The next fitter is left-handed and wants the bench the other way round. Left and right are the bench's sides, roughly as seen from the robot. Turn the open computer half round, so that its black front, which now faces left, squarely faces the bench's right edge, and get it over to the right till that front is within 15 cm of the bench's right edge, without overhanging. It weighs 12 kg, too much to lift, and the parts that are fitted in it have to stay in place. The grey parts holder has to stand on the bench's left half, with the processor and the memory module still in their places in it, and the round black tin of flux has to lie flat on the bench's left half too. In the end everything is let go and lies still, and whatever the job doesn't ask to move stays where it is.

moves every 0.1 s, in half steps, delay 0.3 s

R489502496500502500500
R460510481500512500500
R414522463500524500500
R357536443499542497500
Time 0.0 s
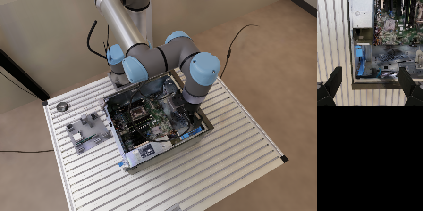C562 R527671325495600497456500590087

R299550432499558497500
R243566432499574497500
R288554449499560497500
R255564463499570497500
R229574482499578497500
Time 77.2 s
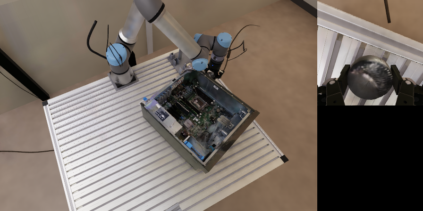C562 R586747432500600501575500434066

hold
hold
R498500499
R498502499
R499504497
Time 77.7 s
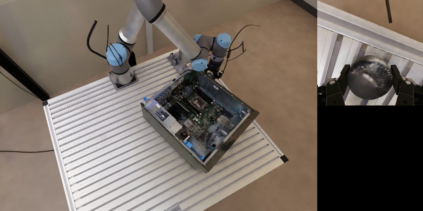C562 R585749433500600501575501434066

R501506498500498500490
R501504498
R501506498
R501506498
R501508498
R501508498
R501508498
R501508498
R501508498
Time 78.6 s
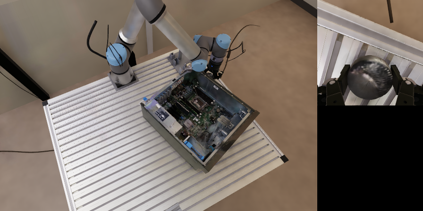C562 R585750433500600501575501434066

R501508498
R501510498
R501508498
R501508498
R500500500
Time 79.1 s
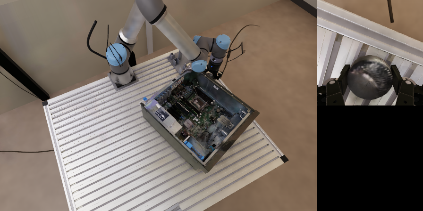C562 R585751433500600501575501434066

hold
R500498500
R497496501
R499494502
R500492500
R502492501
R503492499
R504492500501500498522
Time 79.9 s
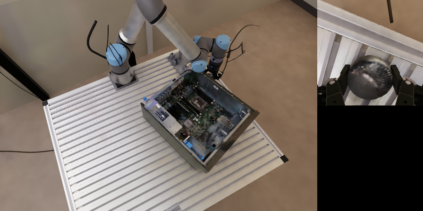C562 R585751433500600501575501434066

R504492500499500497522
R504492500499500497522
R504494500499500497522
R503496499500500500520
hold
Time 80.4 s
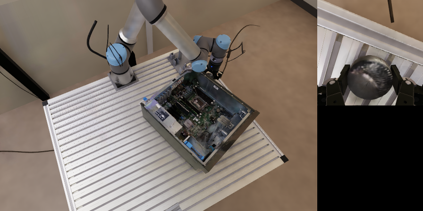C562 R585751433499600501575501434066

hold
hold
hold
hold
hold
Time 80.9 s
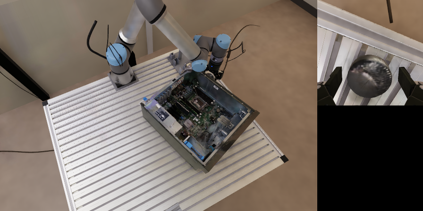C562 R586750433500600500575501434087

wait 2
R500456500
R500412500
R505408491498500499460
R513418482496500499460
R517442472496502500460
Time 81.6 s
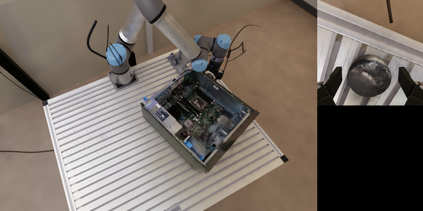C562 R586748433499600501575501434087

R521460467494502500490
R524470464493502502460
R525474462493502502460
R524480464493502502460
R522484464495502502460
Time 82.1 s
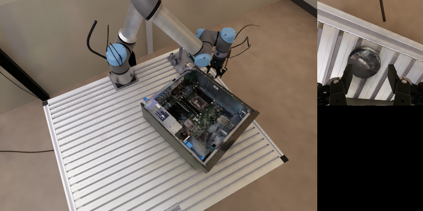C562 R588737429499600499575500434047

R522484464495502502462
R523484462495502502476
R525482462493502502489
R525484462493502502493
R524484464493502502500
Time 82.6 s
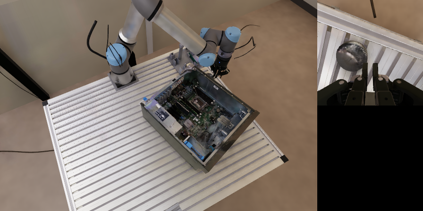C562 R592734424498600496574498433007

R522486465495502502500
R517488472
R516490474
R515490478496500500500
R515492478
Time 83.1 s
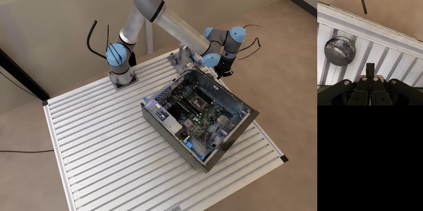C562 R595732419498600493574497433000

R514492480
R512492479496500500500
R512492481
R511494483
R510494485497502501500
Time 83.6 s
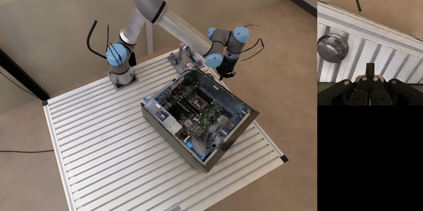C562 R597730415497600491574496433000

R509496486
R507496488
R506496489
R506498489497502501500
R505498491
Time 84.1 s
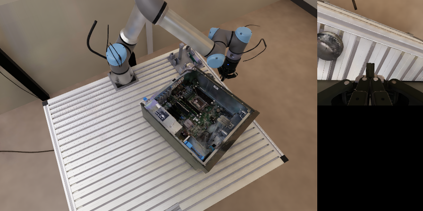C562 R599729413497599490574495432000

R505498491
R505498493
R505498493
R503498493
R503500493
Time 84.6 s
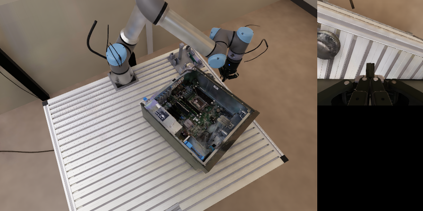C562 R600728411497599489573495432000

R503500493497500501500
R505500493
R505500493
R505498493
R504498495
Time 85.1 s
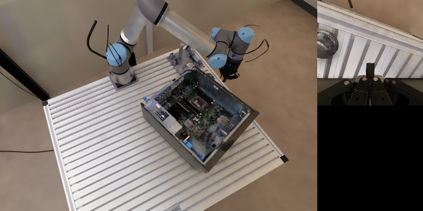C562 R600728410497599488573495432000

R503498497
R501500496
hold
hold
hold
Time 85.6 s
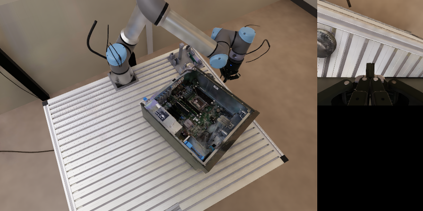C562 R601727409496599488573494432000

hold
R509502486497500501500
R532502450492502503500
R562506399485504505500
R590508342476504506500
R607514292469506508500
R612518262466506511500
R585516310473506509500
R574518312473506509500
